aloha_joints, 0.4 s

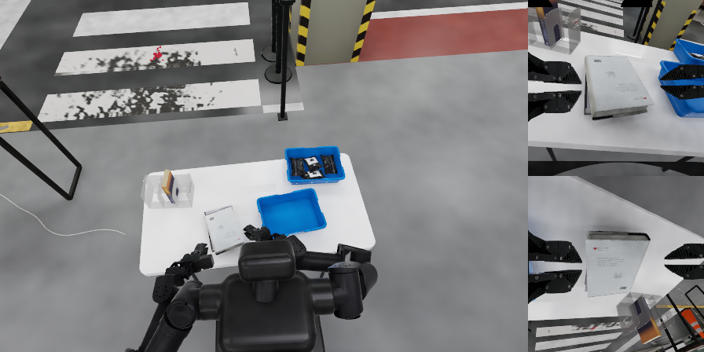R joints -29 -35 76 -127 39 51 36, 387 73 123, 52 51 -68, 71 19 68, 12. L joints 50 32 16 -143 -43 16 -40, 320 276 122, 70 -18 -69, -71 -18 -68, 11. Camera -168 0 1443, 55 -2 -84, -6 -100 -2
[0.880, 0.567, 0.287, -2.490, -0.747, 0.277, -0.692, 0.11, -0.501, -0.606, 1.320, -2.208, 0.673, 0.891, 0.637, 0.12]

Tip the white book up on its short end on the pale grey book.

[0.834, 0.528, 0.116, -2.323, -0.900, 0.255, -0.458, 0.11, -0.427, -0.538, 1.381, -2.013, 0.732, 0.847, 0.418, 0.12]
